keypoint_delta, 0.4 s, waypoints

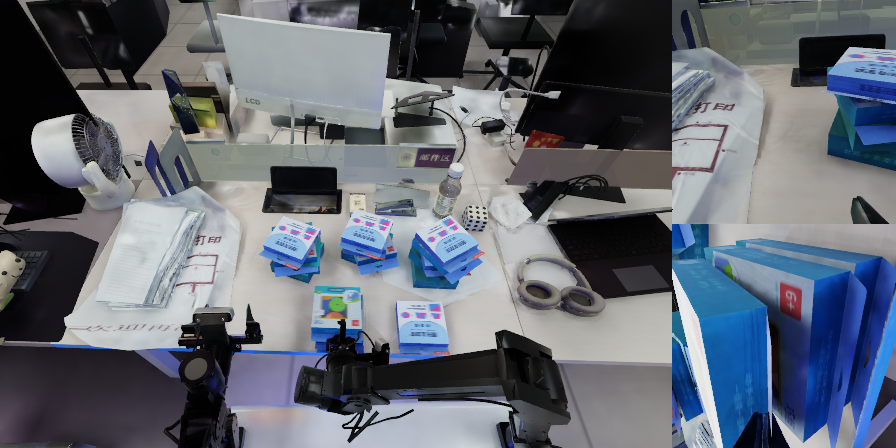R -10 762 290, -9 60 79, -5 79 -61, 2. L -255 716 340, -6 15 99, 100 7 5, 88. Camera 858, -1 77 63, 100 2 0

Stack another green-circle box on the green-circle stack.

R502517500506509494507502499 L500500500
